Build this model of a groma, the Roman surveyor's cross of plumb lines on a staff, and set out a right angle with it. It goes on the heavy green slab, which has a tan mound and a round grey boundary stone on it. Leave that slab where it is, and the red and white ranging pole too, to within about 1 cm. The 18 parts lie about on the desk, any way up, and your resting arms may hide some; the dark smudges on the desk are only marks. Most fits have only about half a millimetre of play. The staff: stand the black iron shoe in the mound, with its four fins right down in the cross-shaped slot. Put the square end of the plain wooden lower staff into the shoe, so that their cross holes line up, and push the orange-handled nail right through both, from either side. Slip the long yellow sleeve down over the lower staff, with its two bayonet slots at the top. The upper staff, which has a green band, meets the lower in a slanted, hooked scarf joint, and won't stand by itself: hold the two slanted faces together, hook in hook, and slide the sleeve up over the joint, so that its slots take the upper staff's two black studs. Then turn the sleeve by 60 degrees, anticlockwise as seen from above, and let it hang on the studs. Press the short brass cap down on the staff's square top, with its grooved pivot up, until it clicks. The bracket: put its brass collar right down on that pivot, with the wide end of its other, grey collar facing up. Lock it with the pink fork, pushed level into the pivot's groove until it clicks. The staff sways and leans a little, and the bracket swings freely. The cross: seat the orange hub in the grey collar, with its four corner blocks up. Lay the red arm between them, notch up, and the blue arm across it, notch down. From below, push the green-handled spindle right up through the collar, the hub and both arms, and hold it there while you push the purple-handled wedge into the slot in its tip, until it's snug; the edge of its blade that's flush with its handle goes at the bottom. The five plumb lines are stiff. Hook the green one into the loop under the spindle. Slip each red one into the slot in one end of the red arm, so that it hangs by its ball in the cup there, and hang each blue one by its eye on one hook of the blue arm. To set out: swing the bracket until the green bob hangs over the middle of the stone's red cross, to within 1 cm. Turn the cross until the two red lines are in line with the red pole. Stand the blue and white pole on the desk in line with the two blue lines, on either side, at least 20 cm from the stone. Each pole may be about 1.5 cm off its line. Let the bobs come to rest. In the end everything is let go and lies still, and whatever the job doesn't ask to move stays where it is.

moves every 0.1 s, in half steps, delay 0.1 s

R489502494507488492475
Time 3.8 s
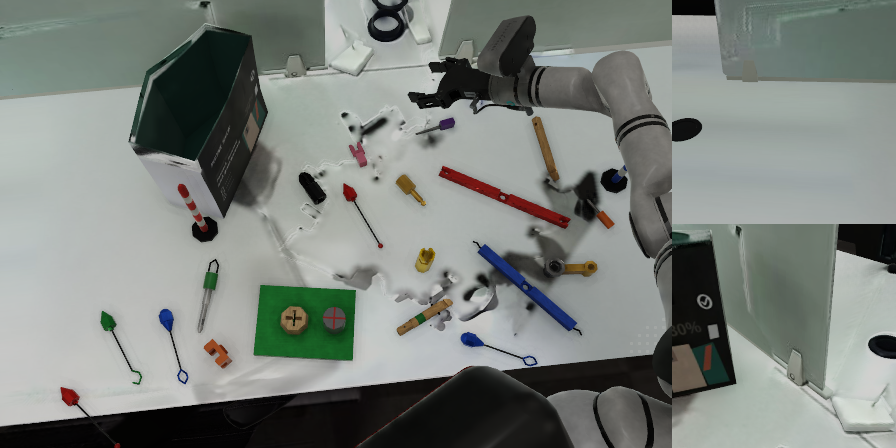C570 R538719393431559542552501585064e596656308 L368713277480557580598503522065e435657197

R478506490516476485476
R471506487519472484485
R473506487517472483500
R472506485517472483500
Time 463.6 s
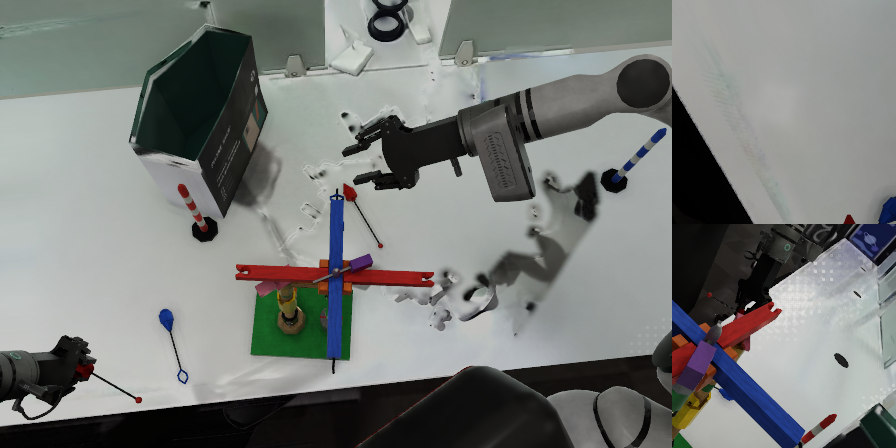C570 R507673332412548496463438569034e622632305 L416721276519596520532475591019e426630215

R466470504527490519500 L550470526503480469490
R465472502527490519500 L550470527501480468490
R459476501527490519500e472558496 L550470527502480467490
R455480500525488518500e464562499 L551470528504480467490
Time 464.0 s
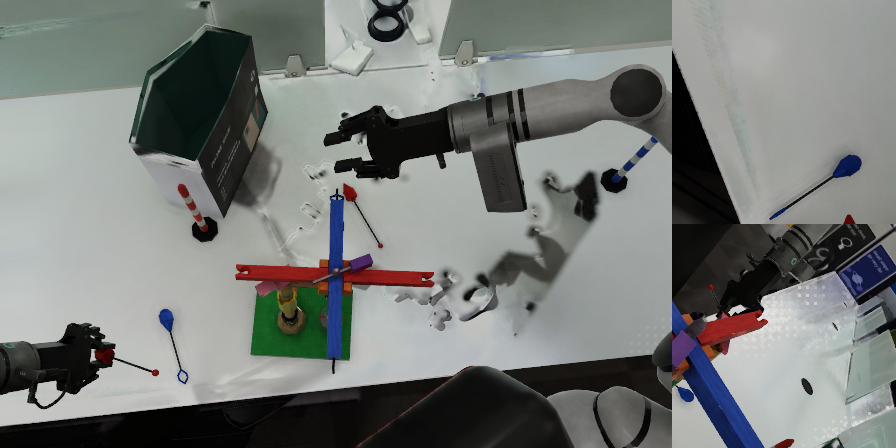C570 R501667333407537498467420550034e620639304 L425715280536590525510469595019e427631219

R451484494524486520500 L552474526503480469490
R447486493524486520500 L550476526503480469490
R440490488524486520500 L547480522503480469490
R435492486524486520500 L548480520501480468490
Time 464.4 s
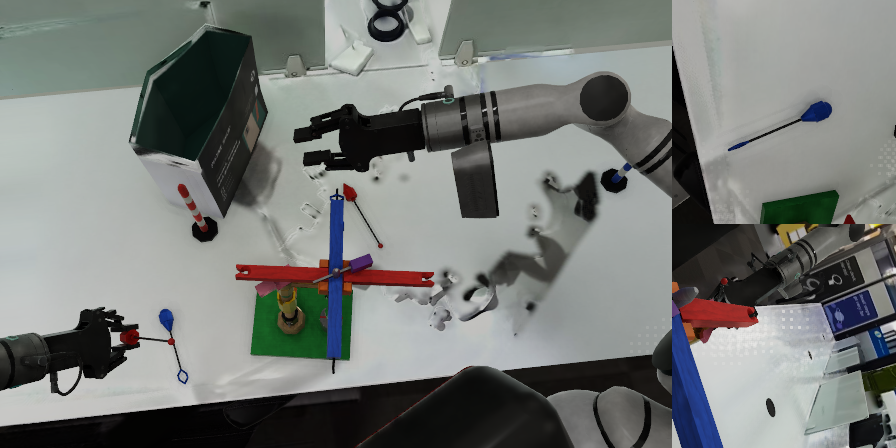C570 R491664333403524495475408529034e611651304 L435709286551579534488467594019e429634220

R431498480523486517500 L546482520501480468490
R427500479523486517500 L543484521502482471490
R451500483513490511500 L529492513503490482490
R451502482510490512500 L528492515503488482490
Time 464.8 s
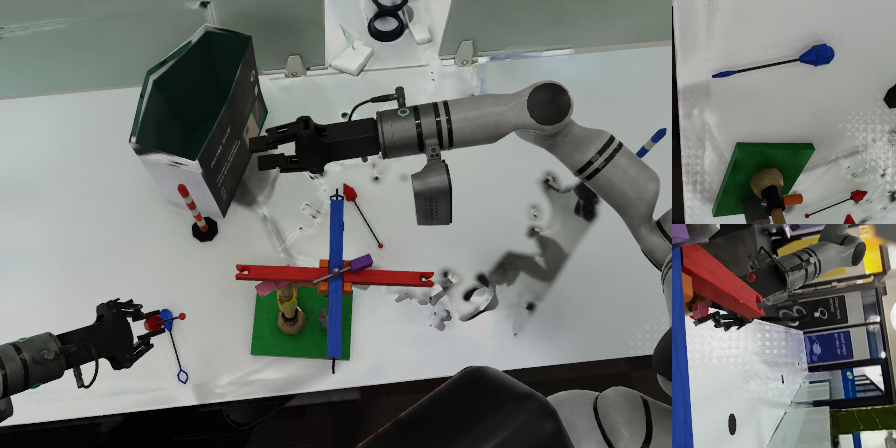C570 R478664330402514489485402509034e598659305 L443706289561567543469470590019e429638218

R439504481518488515500 L535488520502484477490
R445502477511490511500 L529492513501488481490
R473496486504496506500e468514494 L533492515502486477490
R493498497e486510492 L543488523502482471490
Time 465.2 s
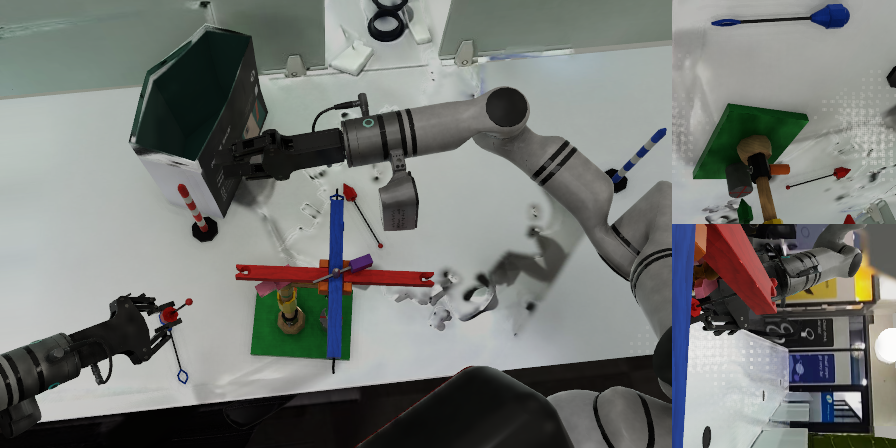C570 R468664327402508484492400498034e588662305 L449704292565557550456475586019e430643214

R497502497 L547492522503480469490
L545494523503478469490e524558464
L542496518502480471490e529558468
L539502515503486475490
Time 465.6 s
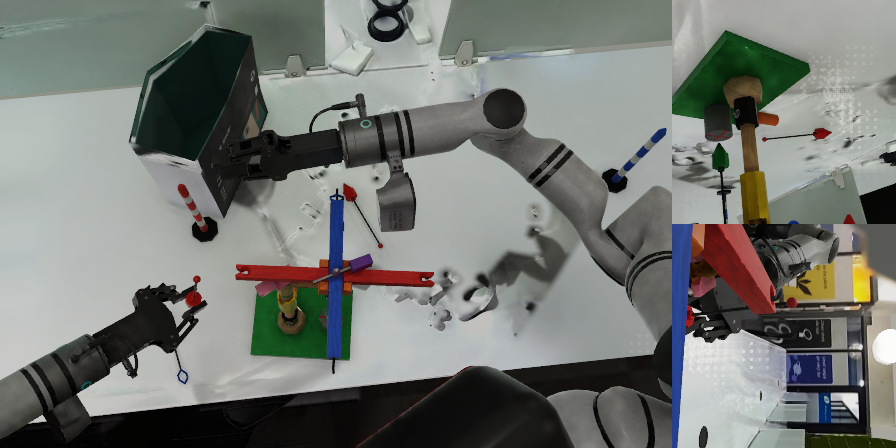C570 R468664327402508484493400498034e587663304 L458701297568541561439485578019e432651207

L534500513501488479490
L520498510500492489490
L515498506501496496490
L517498506501498496490
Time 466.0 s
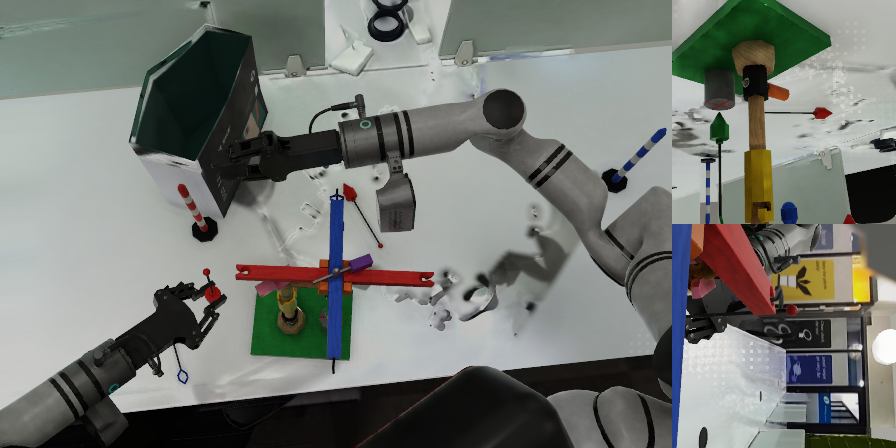C570 R468664327402508484493400498034e587664304 L463702299567533566432492573019e436658203

L520500503500498496490
L518500505500498496490
L516502504501498496490
L518500505501498496490
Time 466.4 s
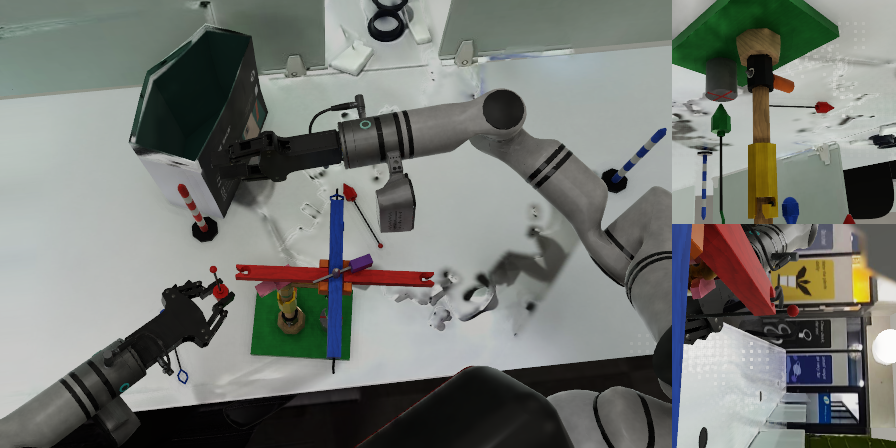C570 R468664327402508484493400498034e587664304 L466701299567531567431494572019e437659201

L518500503
L510500502
L504500501
hold
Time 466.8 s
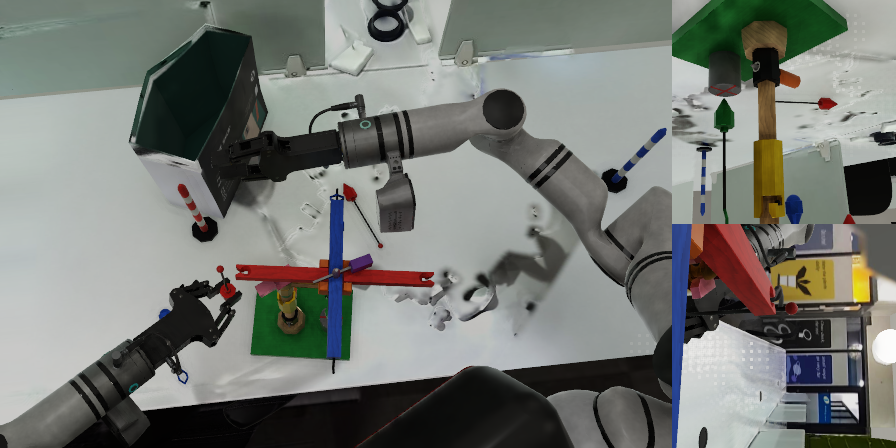C570 R468664327402508484493400498034e587664304 L468701300567530568430494571019e438661200

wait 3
L512500502
L520500503
L521500501
L515502499
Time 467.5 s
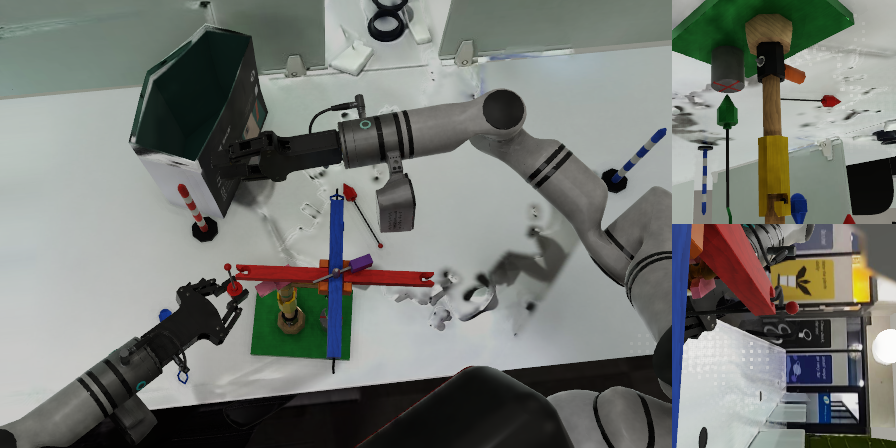C570 R468664327402508484493400498034e587664304 L471701300567530568430494571019e439662200

L513502499
L511502498
L513502501
L513502501
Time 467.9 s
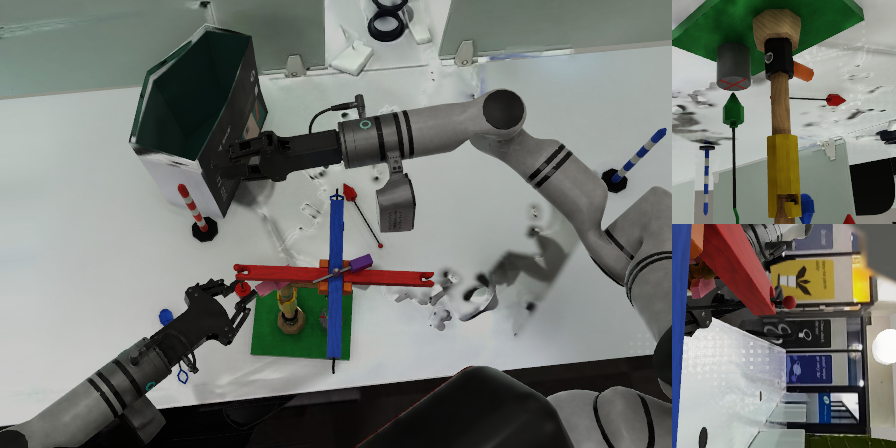C570 R468664327402508484493400498034e587664304 L473702300567530568430494571019e440662199

L511504498
L510506497
L505512498
L500514500
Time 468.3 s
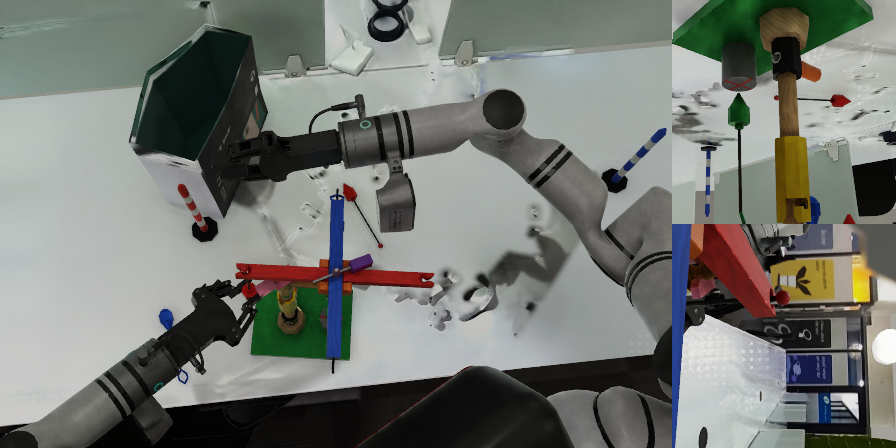C570 R468664327402508484493400498034e587664304 L475703300567530568430494571019e441663198

L500510500
hold
hold
hold
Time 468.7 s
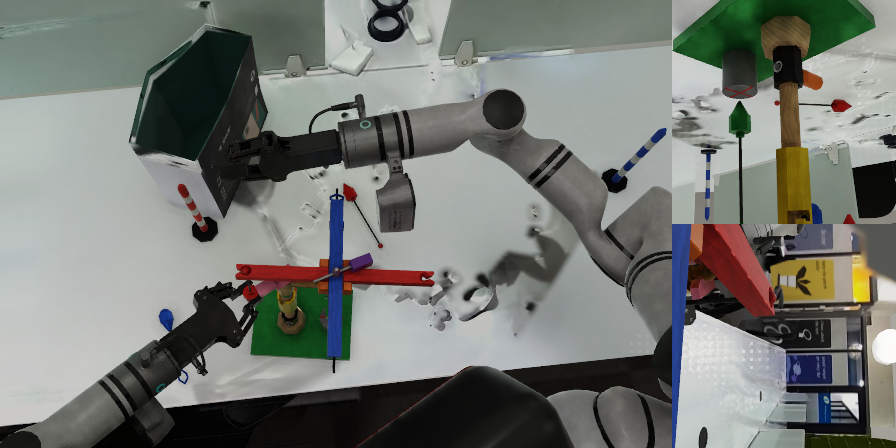C570 R468664327402508484493400498034e587664304 L475704300567530568430494571019e441664198

hold
L500500500502498501516
L500500500502498501516
L499500497500500500513
L498500499
hold
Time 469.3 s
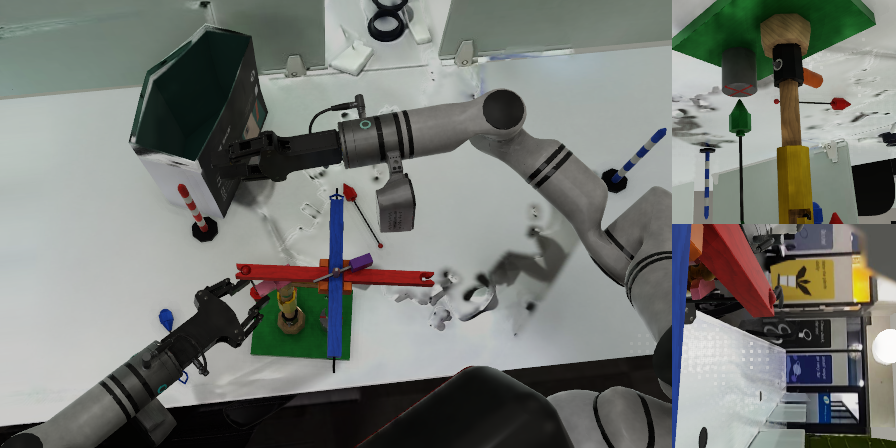C570 R468664327402508484493400498034e587664304 L476704300567530568430494571033e442664198

hold
hold
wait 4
R512526513509500488500 L486494486
R525552524516502476500 L474490473
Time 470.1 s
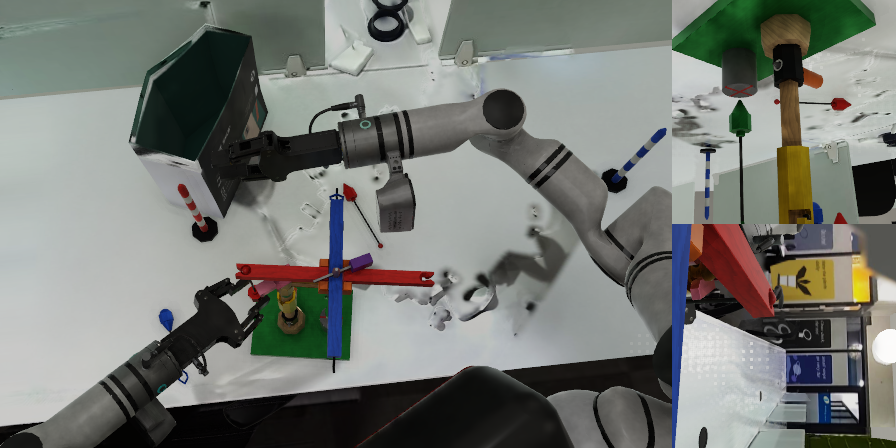C570 R468664327402508484493400498034e587664304 L476704300567530568430494571034e442664198

R520540520513502482500 L480492480
R520538520516502480500 L482492480
R527554525519502473500 L476486474
R522538521513502482500 L480492480
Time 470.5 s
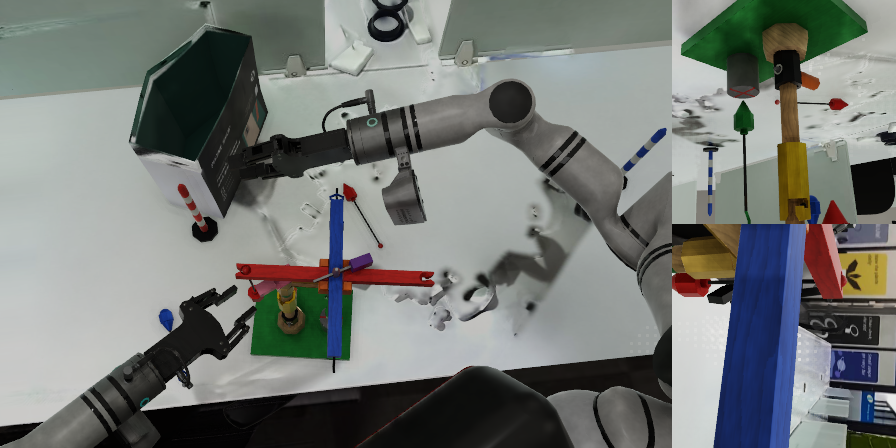C570 R473675332404526487476404488034e591659307 L471702295567530568430494571034e440663195

R520536520513500482500 L493498491
R525552524518500475500
R520536520515502482500e504490506
R520536520515502482500e502492505
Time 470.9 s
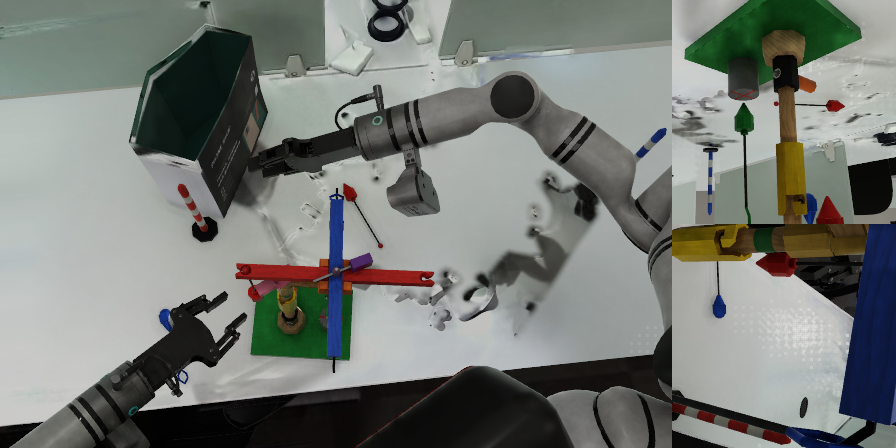C570 R477684336409541492461410478034e593655310 L469701293567530568430494571034e439662193

R526554523518502475500
R521538519514500480500
R520532520515500482500
R526552527518502475500
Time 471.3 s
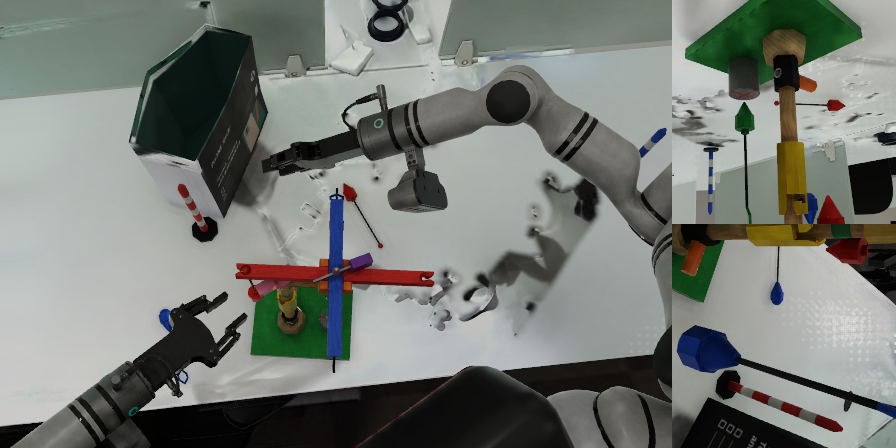C570 R482692340416554498449419470034e594653311 L469701293567530568430494571034e439662193

R520538520513500482500
R517532522515500482500
R526552527518502475500
R521536519515500482500
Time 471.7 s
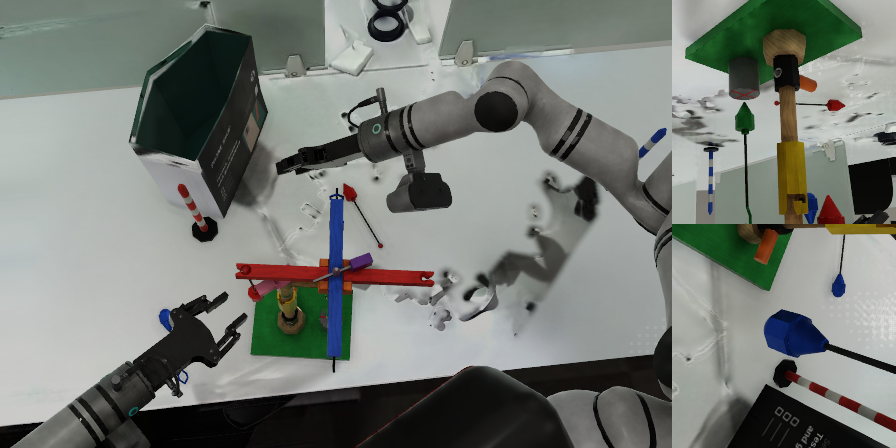C570 R486700344424564504439430464034e594650313 L469701293567530568430494571034e439662193

R518532520515500482500
R526550527519502473500
R520534520514500480500
R518532520515500482500
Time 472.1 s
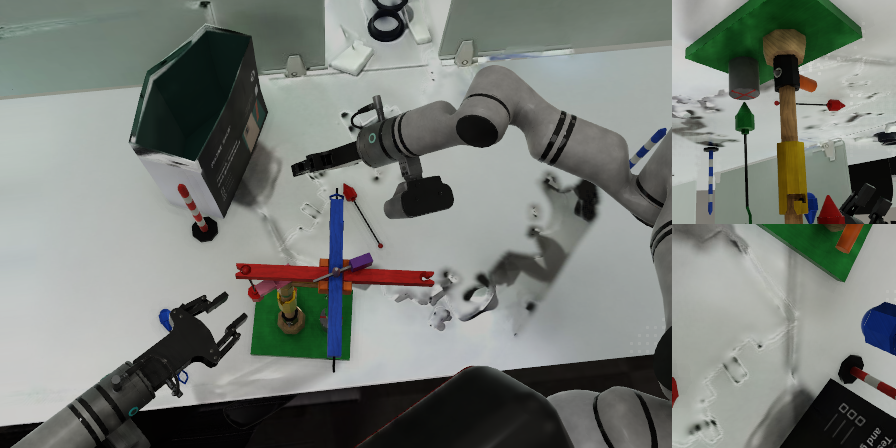C570 R491711349436576514427447457034e591648315 L469701293567530568430494571034e439662193

R528552528518502475500
R520538516513498482500
R517536517513500482500
R527552525518502475500
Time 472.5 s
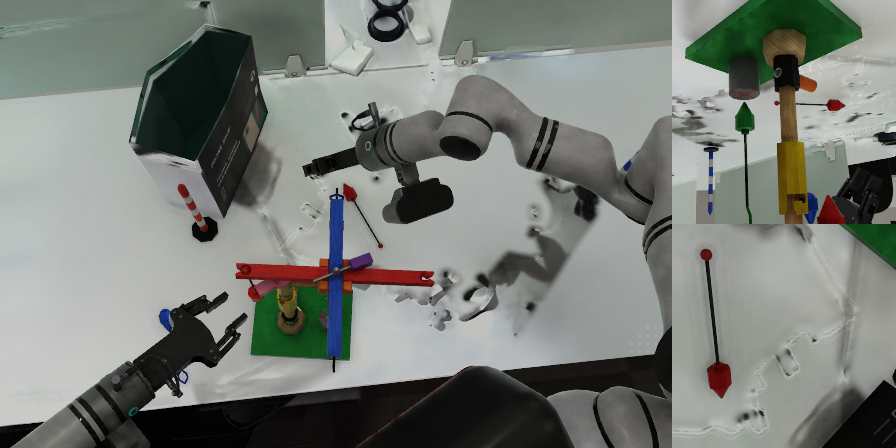C570 R496719354448582523420462453034e588648316 L469701293567530568430494571034e439662193

R518538515512500481500
R515532516511500483500
R520538520514502480500
R521540517512500479500
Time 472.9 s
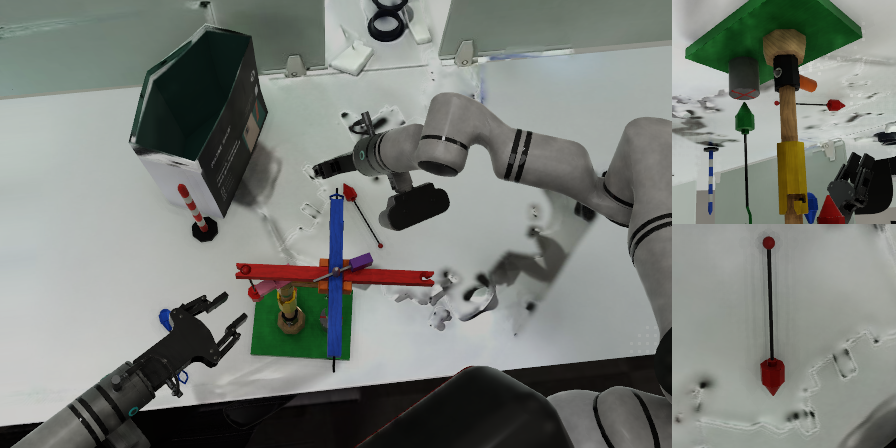C570 R500727358460586533415479452034e583649316 L469701293567530568430494571034e439662193

R508520507506500489500
R508516507507500492500
R512520509508500490500
R512522509506500489500
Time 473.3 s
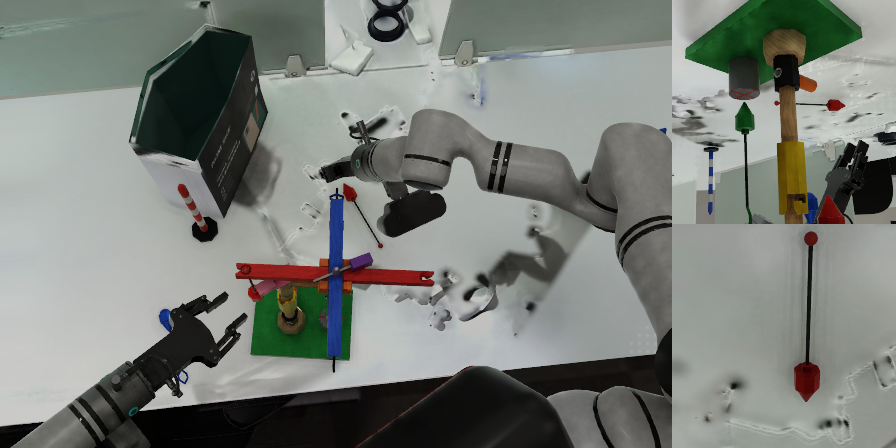C570 R503732361468587538413489451034e579651315 L469701293567530568430494571034e439662193

R508516507505500491500
R509514505505500493500
R509514505503500493500
R508512507503500493500
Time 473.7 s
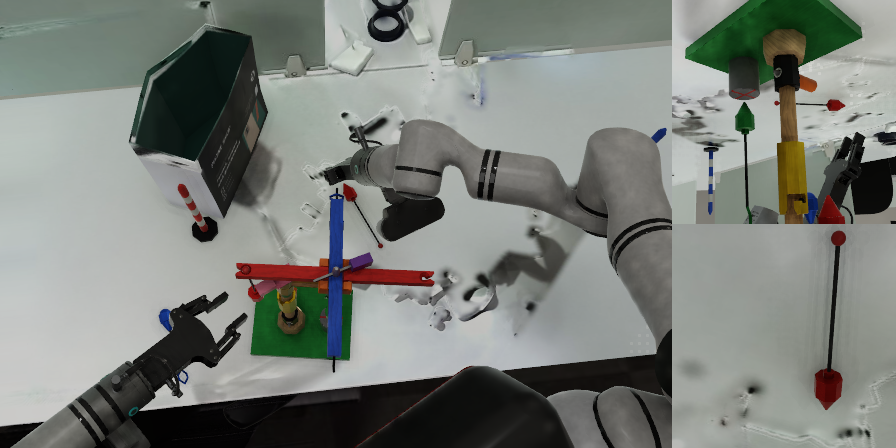C570 R504736362473587541413496451034e576652314 L469701293567530568430494571034e439662193

R506510507505500493500
R505510504505500493500
R504506501
hold
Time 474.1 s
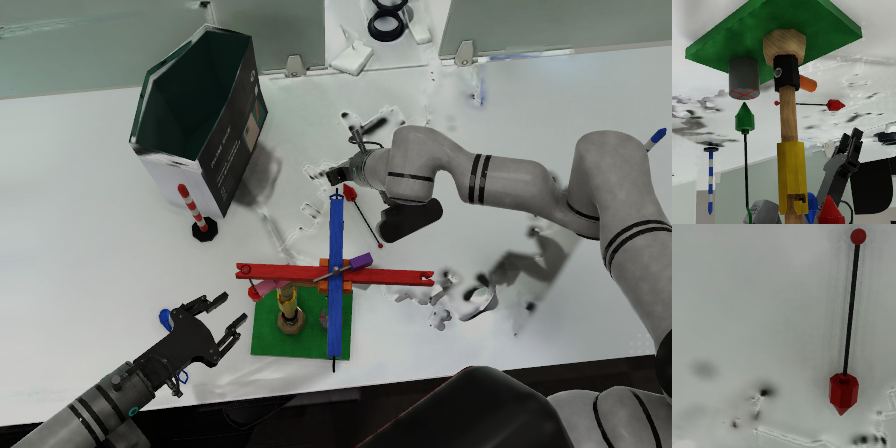C570 R505738363476587543413500451034e574652314 L469701293567530568430494571034e439662193

hold
hold
R513520482
R521536467
R521540461498500499500
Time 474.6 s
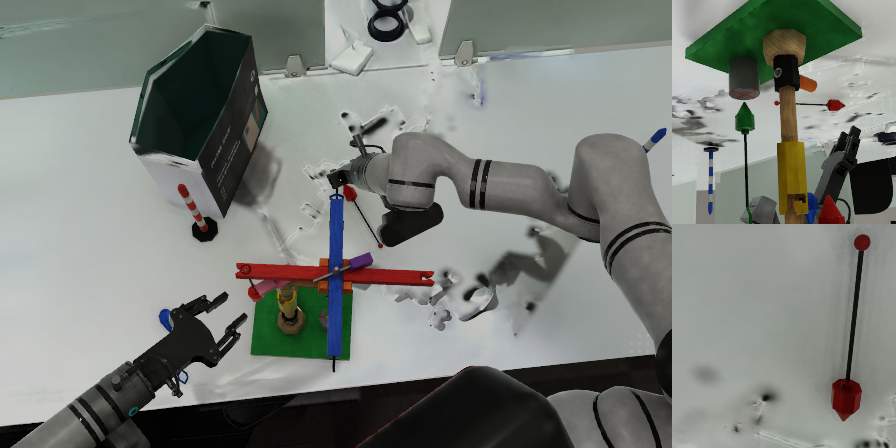C570 R507740361477587544413501451034e575654313 L469701293567530568430494571034e439662193

R514526475
R504526489
R499528497
R499526497
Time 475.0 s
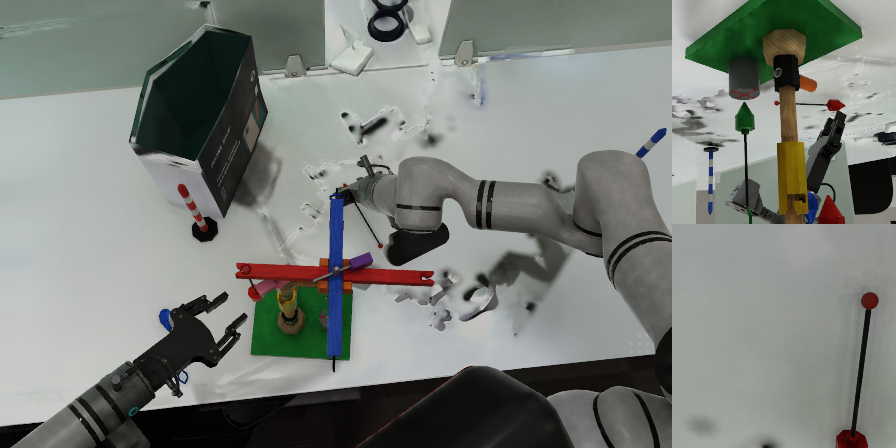C570 R509746357477587544413501452034e577657310 L469701293567530568430494571034e439662193

R499520497
R501518498
R500516500
R497514501499500502494
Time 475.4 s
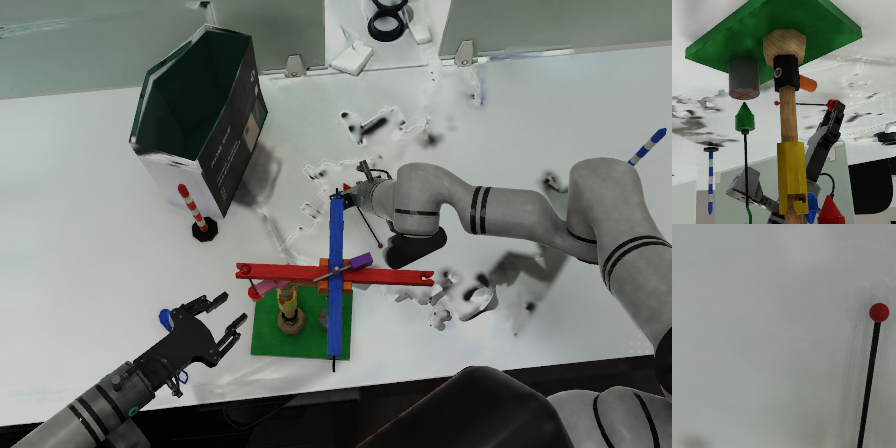C570 R509750357477587544413501452034e576659309 L469701293567530568430494571034e439662193

R497514503499500502494
R497512503
R497506501500500500471
R496500499500500500471
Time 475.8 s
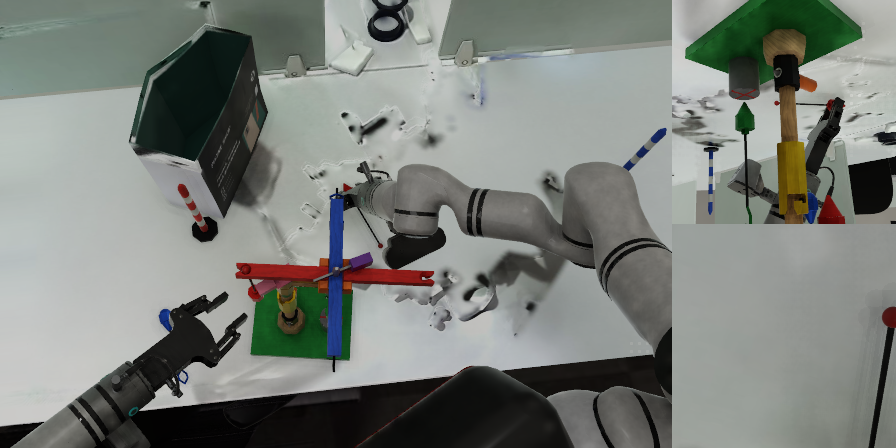C570 R509752358476587544412501452024e575660308 L469701293567530568430494571034e439662193

R498500499500500500482
R498500499500500500481
R500500500500500500481
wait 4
R500460500
R502422501
R528432494491510496490
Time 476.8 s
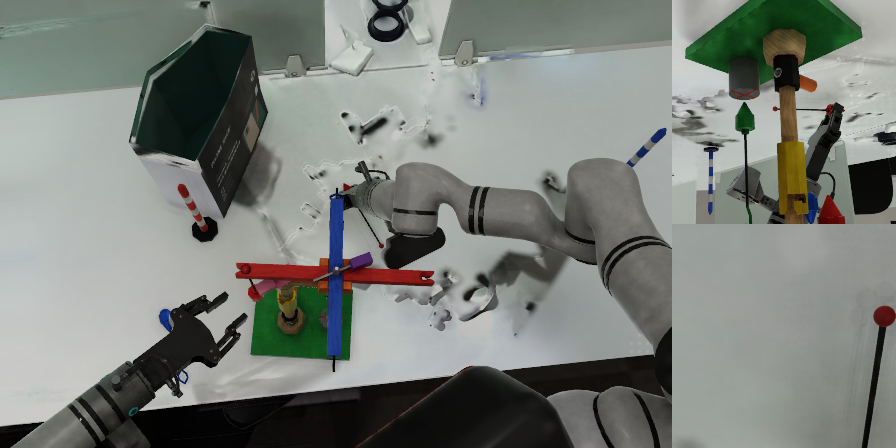C570 R508747357476587543413500451020e576658310 L469701293567530568430494571034e439662193

R556460481481518493490
R544480485485512494490
R545500483484514496490
R558512471479518494490
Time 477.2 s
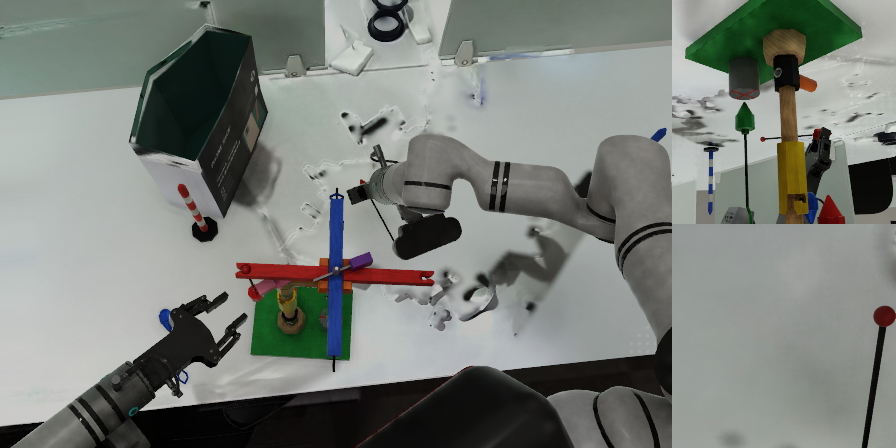C570 R516740353483592536409498460020e581653313 L469701293567530568430494571034e439662193

R552512475483516494490
R549510474482516495490
R553510462476520495490
R545508472481516495490e517488506
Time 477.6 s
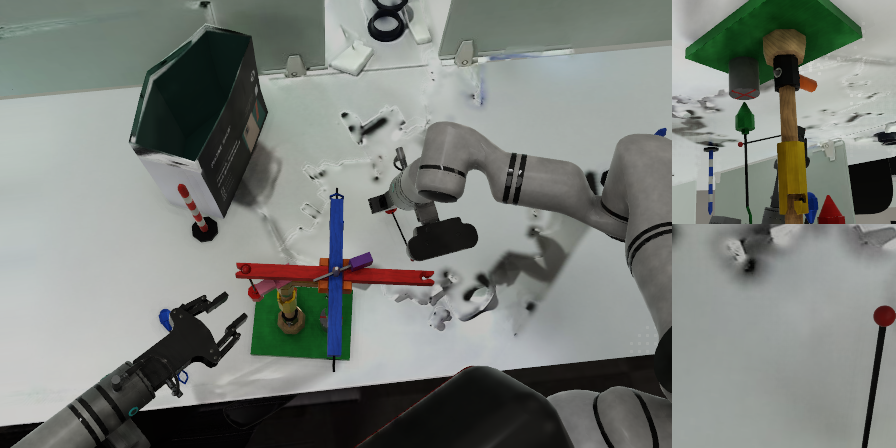C570 R527742347490597523404497472020e584653313 L469701293567530568430494571034e439662193

R539506470482516497490
R547506460475518497490
R540504468482514497490
R537500465482516497490
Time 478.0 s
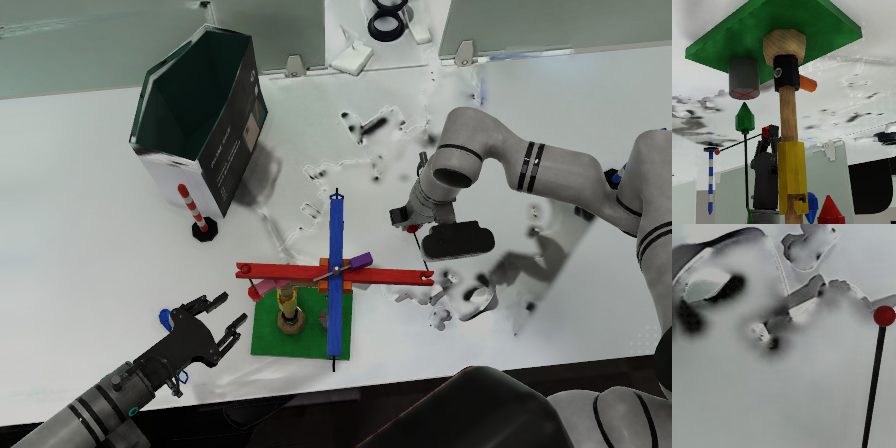C570 R534744340494599510402496482020e588651314 L469701293567530568430494571034e439662193

R539500448474520496490
R531500465482514497490
R527496463481516499490
R533492446472522500490
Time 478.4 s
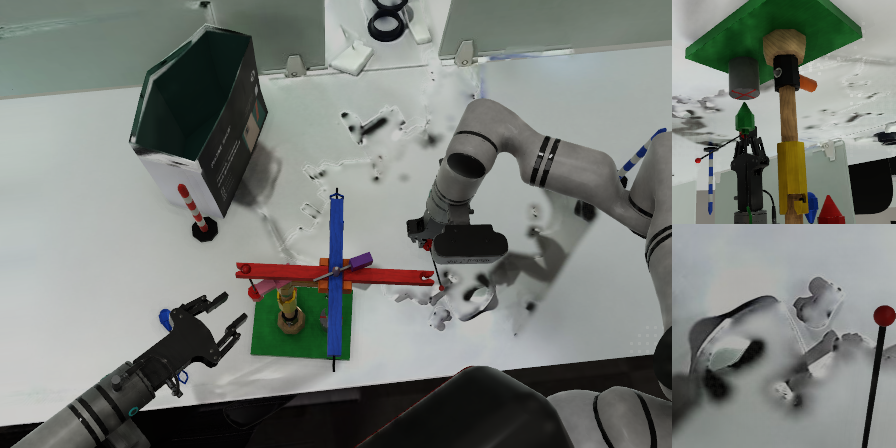C570 R542744330496600495400496495020e592651313 L469701293567530568430494571034e439662193

R534488438468524501490
R530486439470522501490
R520480441470522501490
R518478442469524503490
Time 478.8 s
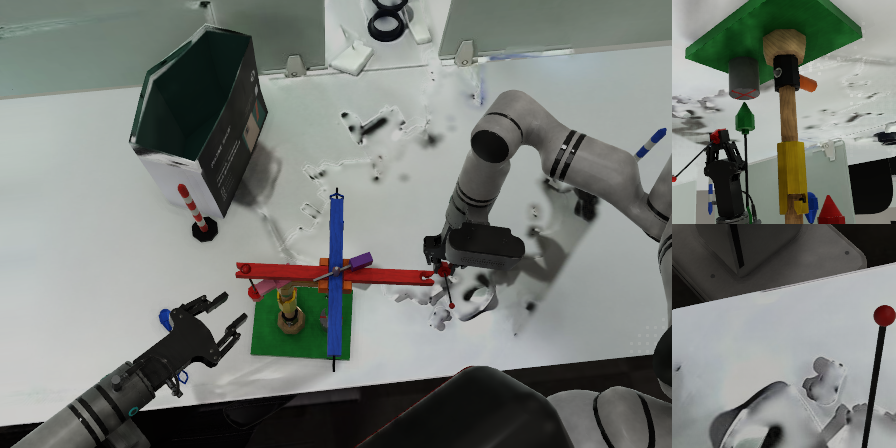C570 R547742319493597476401496510020e596652312 L469701293567530568430494571034e439662193

R510472446470524506490
R507470447470524506490
R499464452471524508490
R497462456470524510490
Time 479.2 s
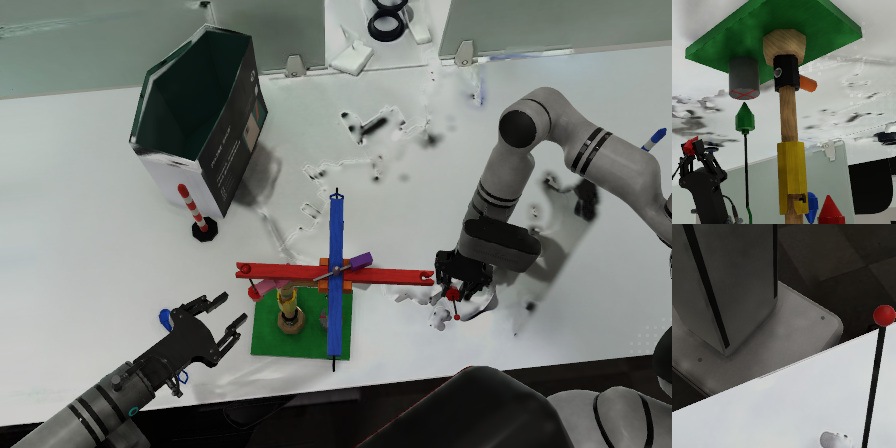C570 R548735306483588455405496530020e601652309 L469701293567530568430494571034e439662193

R493458463470524512490
R489456468472524513490
R483452477473524515490
R482450480473524515490
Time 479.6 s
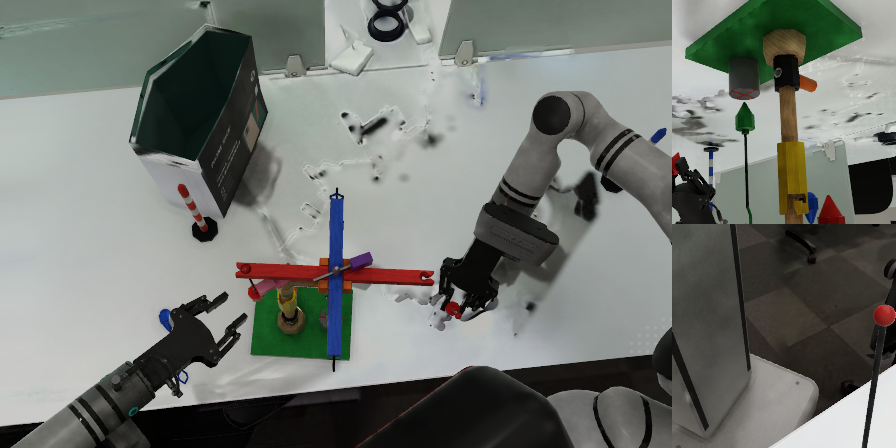C570 R546726298466574442412496546020e605653306 L469701293567530568430494571034e439662193

R481448488474524518490
R479446494475524520490
R476446502477524521490
R474444505477522521490
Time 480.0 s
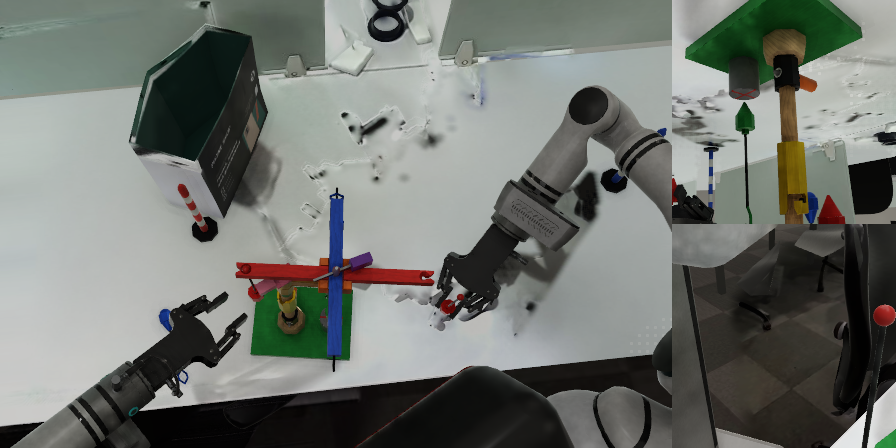C570 R542717296449559438420495560020e608654303 L469701293567530568430494571034e439662193

R479464505484514513490
R482484502493506506490
R485490501496504505490
R484488503498504506490
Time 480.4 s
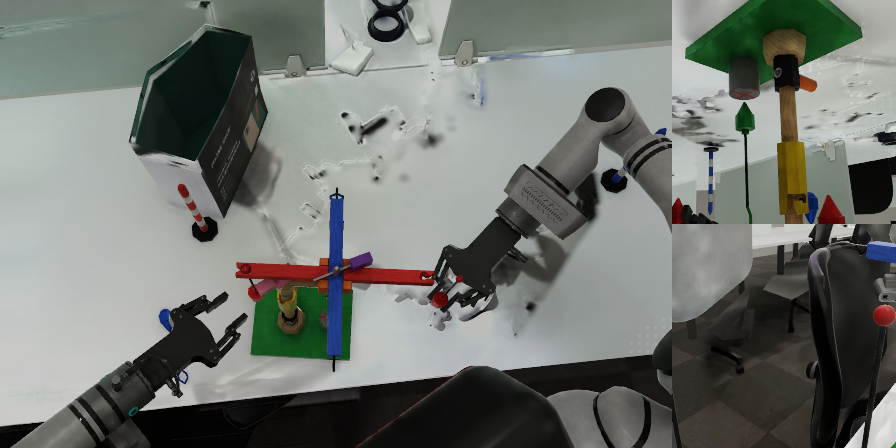C570 R538709297437546438428495569020e608656302 L469701293567530568430494571034e439662193

R484490503
R484492503499504504490
R487492501
R493496502
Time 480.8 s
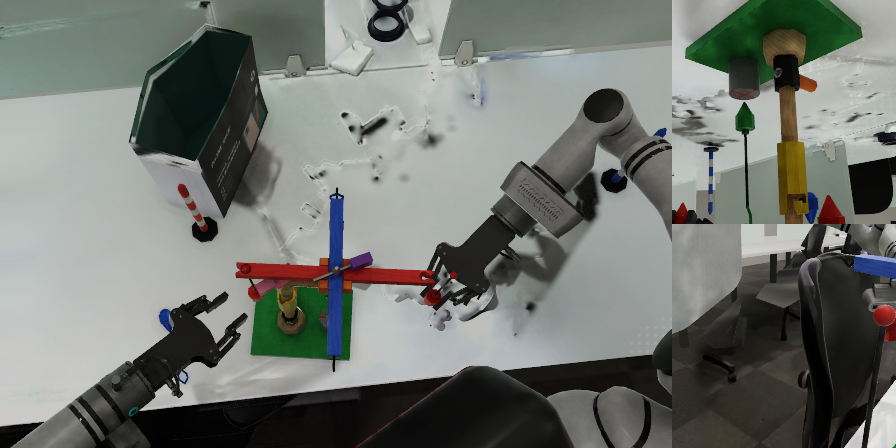C570 R535707297435544439430494571020e608656302 L469701293567530568430494571034e439662193

R497498501
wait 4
R489500502499500497490
R480502501500500496490
R478500500
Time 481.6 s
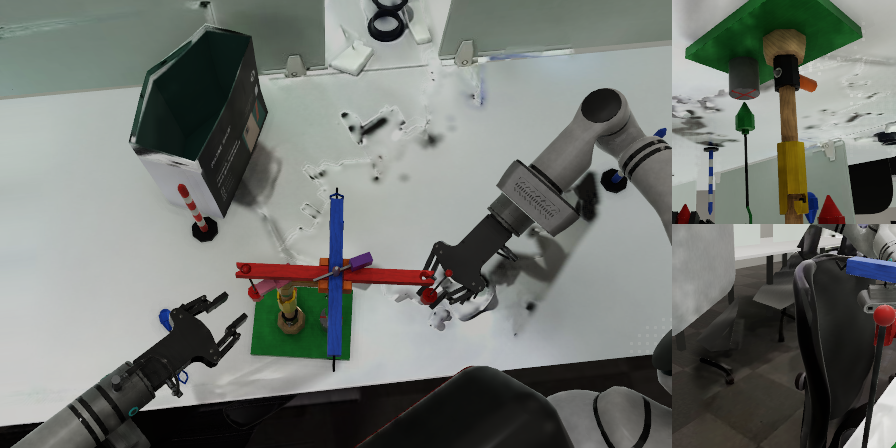C570 R533707298434544439430495572020e607657302 L469701293567530568430494571034e439662193

R485500499
R488500498
R488502498
R487500499
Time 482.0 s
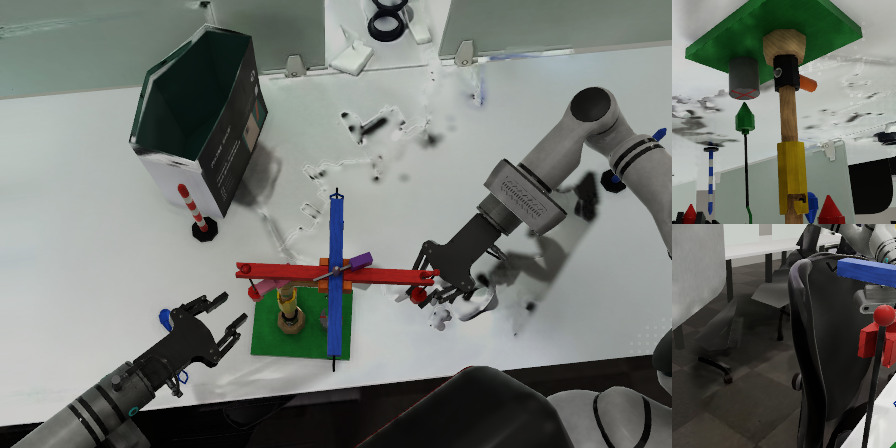C570 R530707298435545439430495572020e606657302 L469701293567530568430494571034e439662193

R487500499
R490504498
R493508497
R494512498
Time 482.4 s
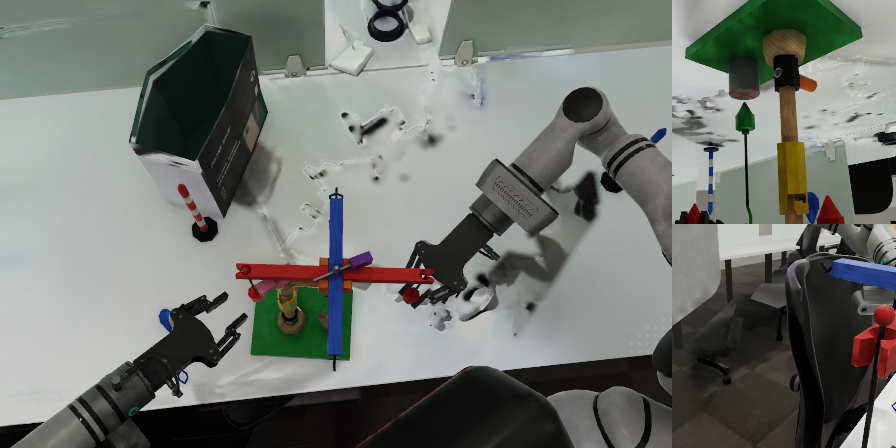C570 R528707298435545439430495571020e605657303 L469701293567530568430494571034e439662193

R498514499
R498512499
R500506500
hold
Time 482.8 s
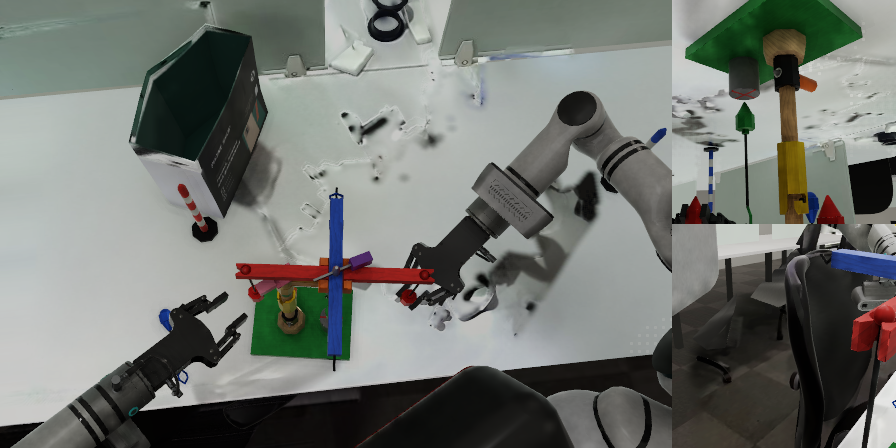C570 R527709298435545439430495571020e603658303 L469701293567530568430494571034e439662193

hold
hold
R501502498500500500516
R501500498500500500516
R500500500500500500513
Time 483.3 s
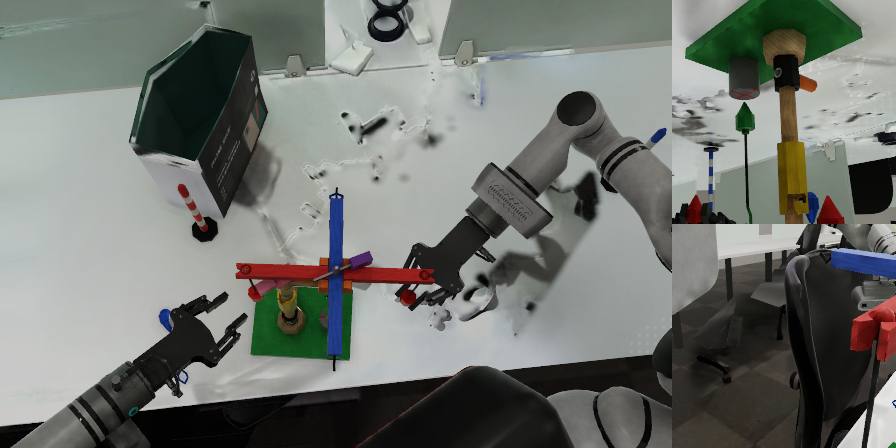C570 R527709298435545439430495571026e603658303 L469701293567530568430494571034e439662193

hold
hold
hold
hold
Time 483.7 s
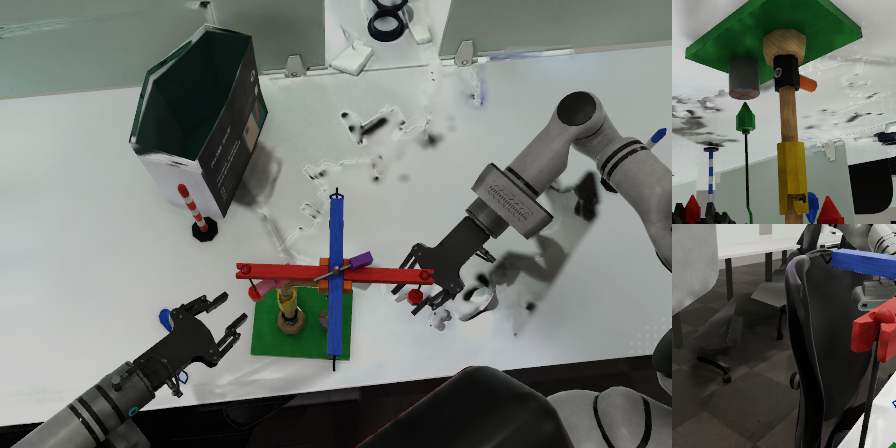C570 R527709298435545439430495571034e603658303 L469701293567530568430494571034e439661192

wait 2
R513492511 L490476515491488501500
R524484522 L480454531483478504500
R520486520 L479464522491484507500
R520484520 L474476518489482507500
R527478525 L471472525479474505500
